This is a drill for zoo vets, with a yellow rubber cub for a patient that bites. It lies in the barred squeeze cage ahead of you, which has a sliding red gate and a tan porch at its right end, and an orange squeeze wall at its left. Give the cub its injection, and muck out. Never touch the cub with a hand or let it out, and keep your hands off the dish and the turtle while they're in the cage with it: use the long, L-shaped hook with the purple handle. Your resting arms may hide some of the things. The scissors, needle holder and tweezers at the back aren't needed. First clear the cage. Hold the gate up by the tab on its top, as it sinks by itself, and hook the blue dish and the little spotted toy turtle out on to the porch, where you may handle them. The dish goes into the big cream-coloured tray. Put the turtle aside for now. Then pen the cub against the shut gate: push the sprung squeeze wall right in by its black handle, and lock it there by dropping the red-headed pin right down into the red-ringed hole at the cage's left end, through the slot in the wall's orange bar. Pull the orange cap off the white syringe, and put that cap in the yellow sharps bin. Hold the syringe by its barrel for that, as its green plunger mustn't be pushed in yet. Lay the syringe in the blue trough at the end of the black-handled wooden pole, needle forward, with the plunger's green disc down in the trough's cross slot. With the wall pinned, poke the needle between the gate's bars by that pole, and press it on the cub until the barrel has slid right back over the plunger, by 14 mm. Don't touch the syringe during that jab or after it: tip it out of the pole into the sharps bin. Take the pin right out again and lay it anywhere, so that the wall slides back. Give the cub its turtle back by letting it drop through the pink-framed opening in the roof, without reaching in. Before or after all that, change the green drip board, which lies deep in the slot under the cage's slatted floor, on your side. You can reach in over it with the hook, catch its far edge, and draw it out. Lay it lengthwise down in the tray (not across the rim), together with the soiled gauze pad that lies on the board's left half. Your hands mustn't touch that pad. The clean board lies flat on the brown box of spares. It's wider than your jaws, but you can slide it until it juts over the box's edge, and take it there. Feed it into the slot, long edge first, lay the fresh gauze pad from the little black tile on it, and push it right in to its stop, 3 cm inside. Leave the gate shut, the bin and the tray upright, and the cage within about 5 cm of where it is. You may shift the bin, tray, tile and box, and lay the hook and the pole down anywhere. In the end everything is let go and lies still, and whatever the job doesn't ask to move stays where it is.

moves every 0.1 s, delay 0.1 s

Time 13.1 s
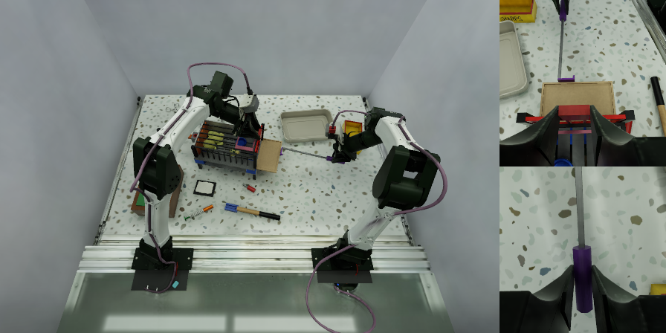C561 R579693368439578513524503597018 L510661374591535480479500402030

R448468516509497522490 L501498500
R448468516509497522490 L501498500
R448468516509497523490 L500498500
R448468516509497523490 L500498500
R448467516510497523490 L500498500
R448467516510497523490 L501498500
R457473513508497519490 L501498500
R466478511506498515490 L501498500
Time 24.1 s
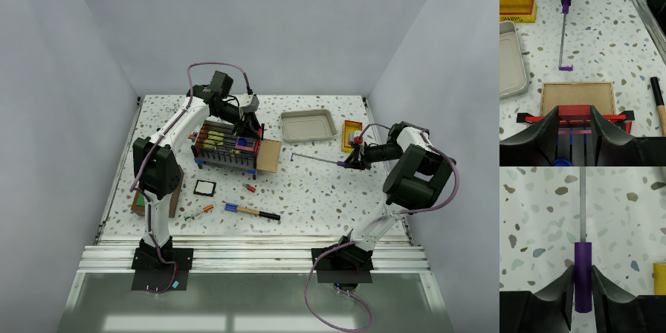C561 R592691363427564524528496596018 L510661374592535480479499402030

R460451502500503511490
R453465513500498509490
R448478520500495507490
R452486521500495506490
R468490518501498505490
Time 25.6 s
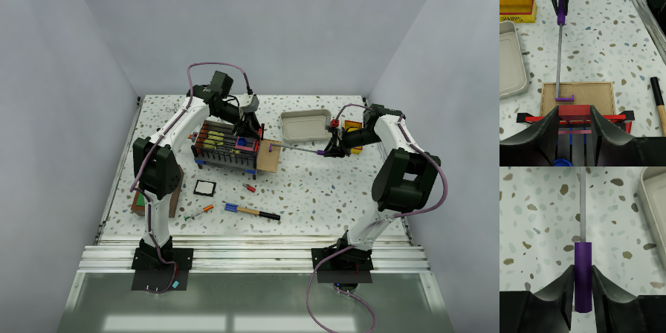C561 R570684370425564517522500598018 L510661374592535480479499402030

R488498506
R490498504
R492498503500499503490
R493497503500500503490
R493497503500499504490
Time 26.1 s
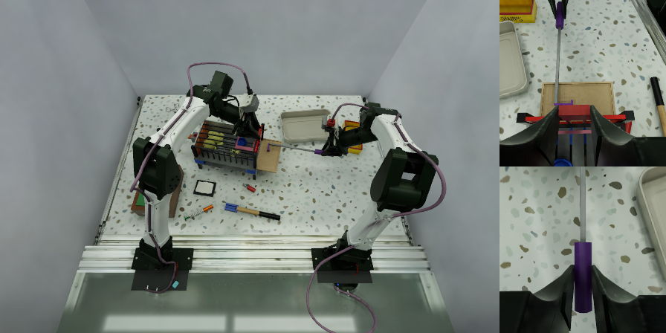C561 R568684371426565516521500598018 L510661374592535480479499402030

R493496503501499504490
R493496503501499504490
R494495502501499503490
R494494502502500503490
R496495502501500503490
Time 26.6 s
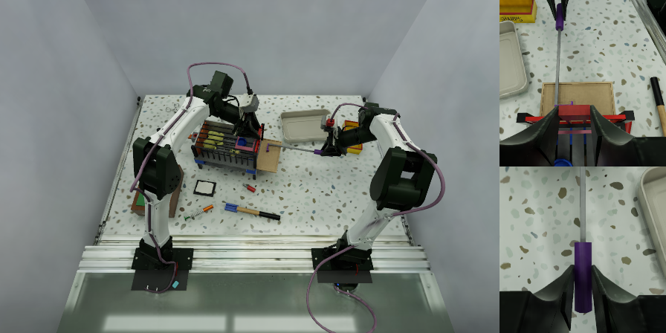C561 R567684372426565516521500598018 L510661374592535480479499402030

R497497501
R499498500
hold
hold
hold
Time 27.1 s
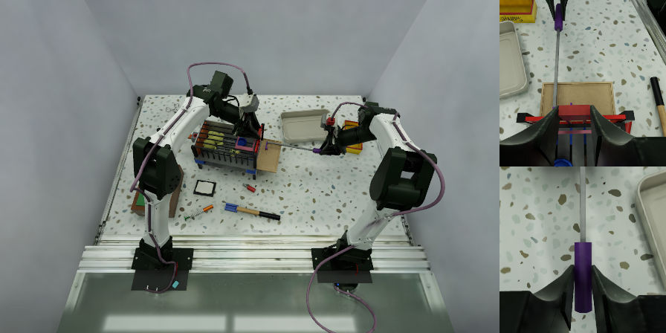C561 R566683372424563516521500598018 L510661374592535480479499402030

hold
R498501499
R495501498
R492502497
R492502497
R491502497
R491503496
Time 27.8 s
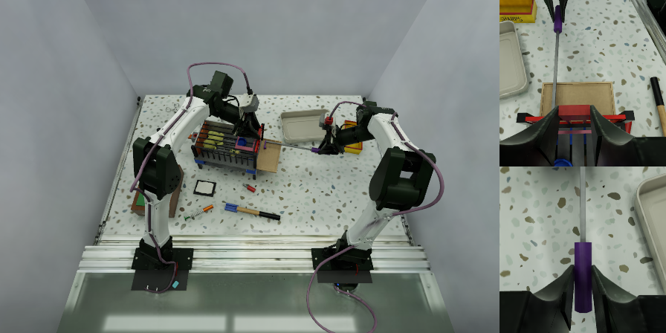C561 R564683373424563516521500598018 L510661374592535480479499402030

R492503495
R491502495500500501490
R490501495
R489499496501500503490
R490499496
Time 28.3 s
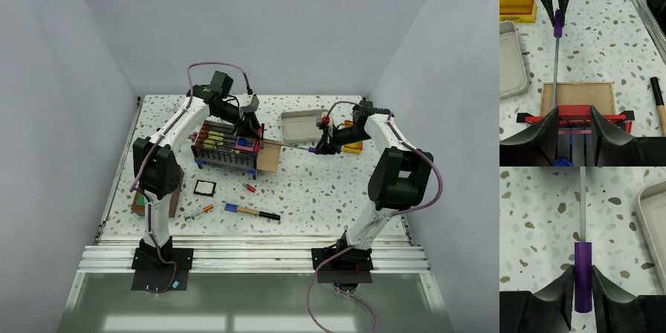C561 R562684373423562516521501598018 L510661374592535480479499402030

R489498496502500503490
R489499496
R489499496
R488497497502500502490
R489496497502500502490
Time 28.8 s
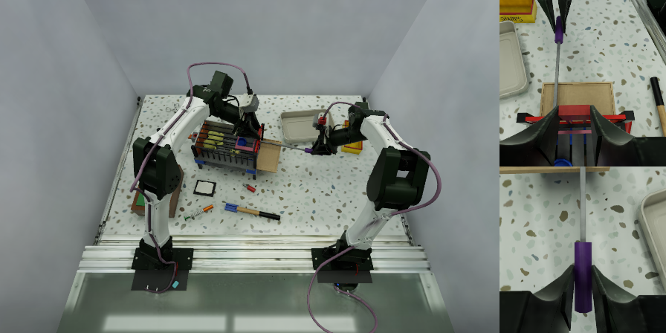C561 R558685374422560516521502598018 L510661374592535480479499402030

R490497497502500502490
R490497496502500502490
R489497496503500503490
R490497496503500503490
R490497497503500503490
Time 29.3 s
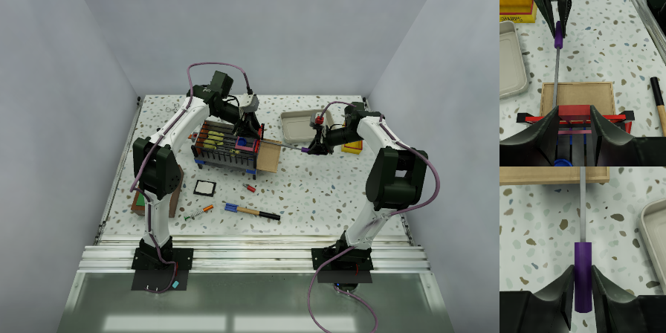C561 R555686374420558516521503598018 L510661374592535480479499402030

R489495498503500502490
R490495498503500502490
R489496497503499502490
R489496497503500502490
R490496497503500502490
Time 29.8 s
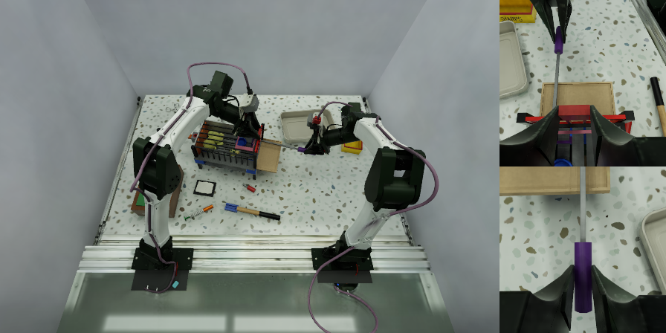C561 R552686375419556516521503598018 L510661374592535480479499402030

R490497497
R490497498503500499490
R490497499503500498490
R490497499503501497490
R494497499503501497490
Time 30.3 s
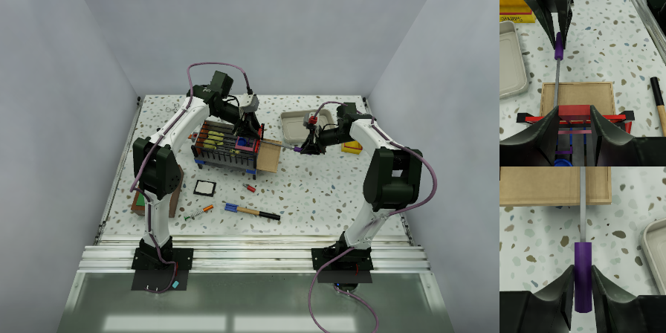C561 R548686375418555515520503598018 L510661374592535480479499402030

R496497499503501496490
R497498499503501496490
R496498499503501496490
R495497501503501496490
R496497502504502496490
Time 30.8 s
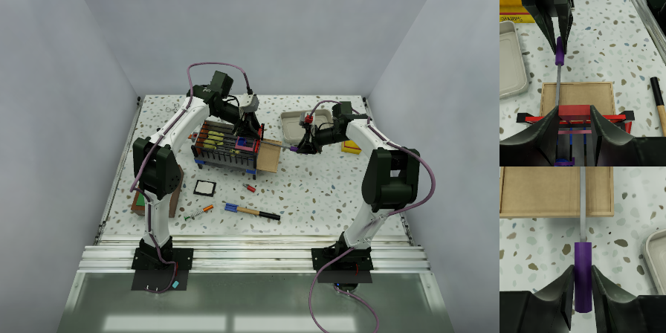C561 R545686376417554515520504598018 L510661374592535480479499402030

R497497502504502495490
R497496504505502495490
R497495504505502495490
R497494504505502495490
R499494504505502495490
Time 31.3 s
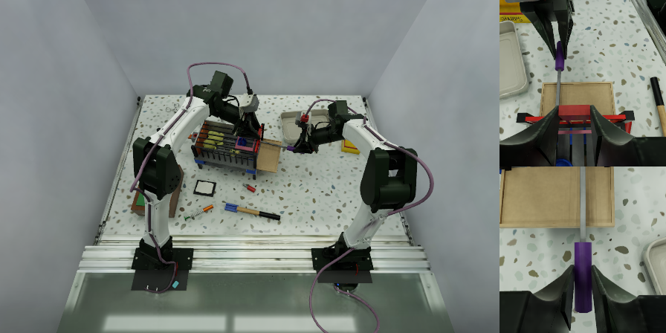C561 R542686376417554515520504598018 L510661374592535480479499402030

R499493505506502495490
R498492507506502496490
R497491509507502496490
R498491508507502496490
R497492509507502495490
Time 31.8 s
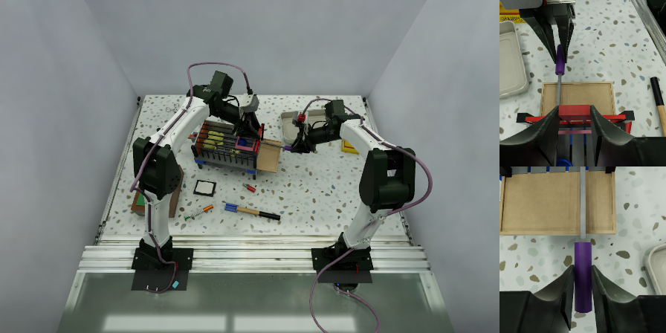C561 R539686376417555514520505598018 L510661374592535480479499402030

R497492510506502495490
R497493510506502495490
R496493511506502496490
R496495512506502495490
R496496512505502495490
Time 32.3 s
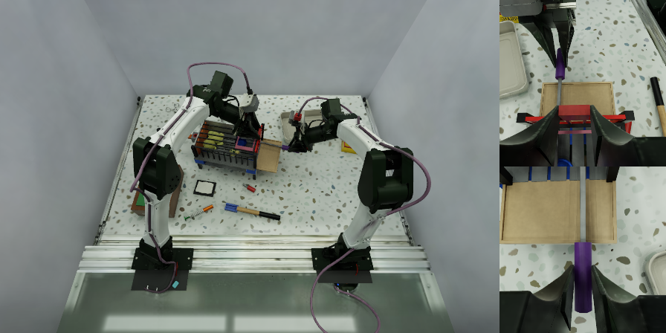C561 R536685377418555514520505598018 L510661374592535480479499402030

R495496512505502495490
R495496512505502494490
R496498511505502494490
R498499509503502489490
R501500506501502484490
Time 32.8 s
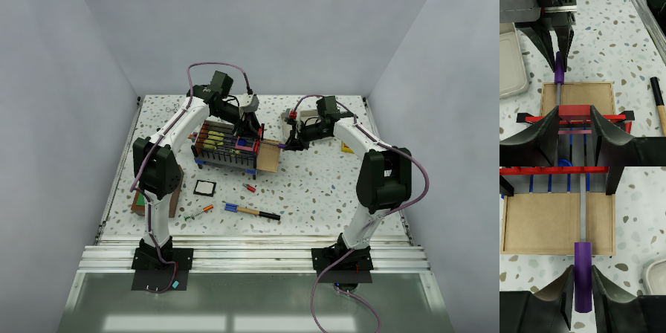C561 R533683378419557514519503598018 L510661374592535480479499402030

R503501505501502485490
R506505503499503488490
R508508501499503492490
R509508503500503494490
R507506504501502495490
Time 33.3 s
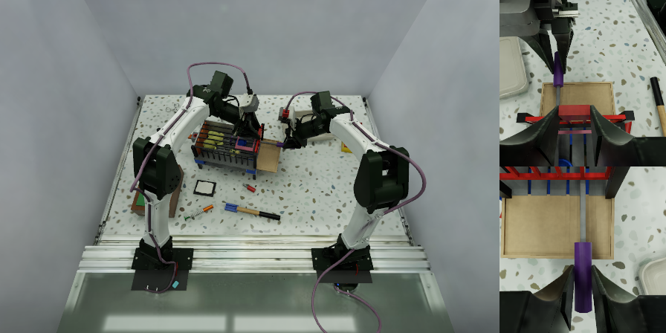C561 R532682378424563514519502598018 L510661374592535480479499402030

R507506505501502495490
R506505504501502495490
R504504503501501497490
R502501503
R502500502
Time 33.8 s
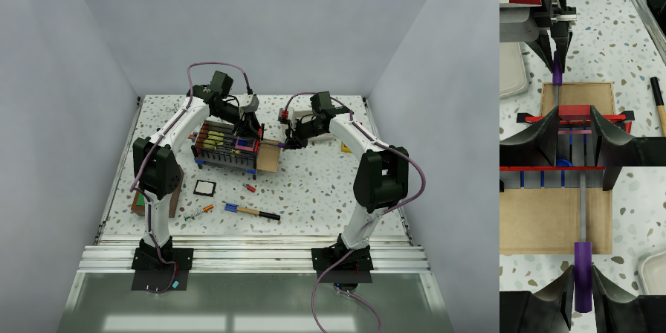C561 R533683378426566515521501598018 L510661374592535480479499402030

R501500502
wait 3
R510500497500500501490
R519500494499501502490
R526500492
R530500489
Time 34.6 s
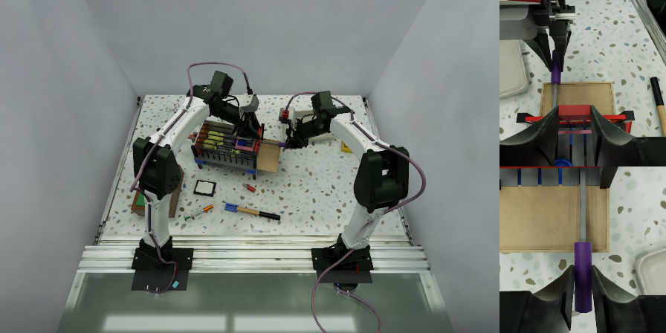C561 R536683380427566517522499598018 L510661374592535480479499402030

R530500485498499503490
R527499482498498503490
R526497482499497503490
R526494483500498503490
R525492485501498503490
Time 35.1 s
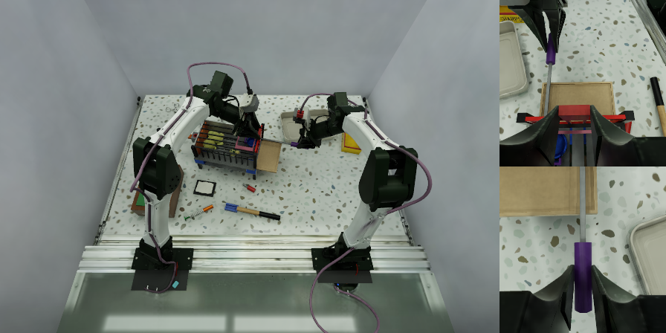C561 R547684380427566518523499597018 L510661374592535480479499402030

R524489488502498503490
R524491488501498503490
R523493489500498504490
R523493489500498504490
R522494490501498504490
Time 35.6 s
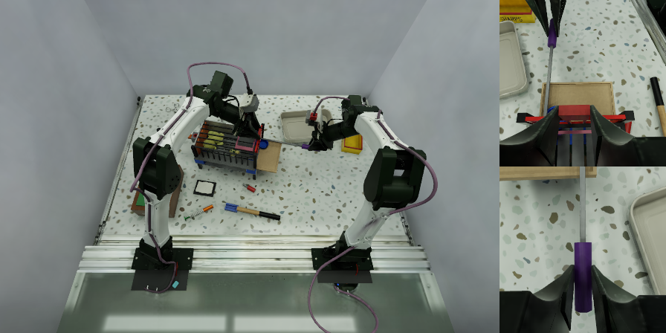C561 R558684377428567517523500597018 L510661374592535480479499402030

R521494491501498504490
R520495492500498505490
R504487491500498505490
R487480489500497506490
R481483487500497506490
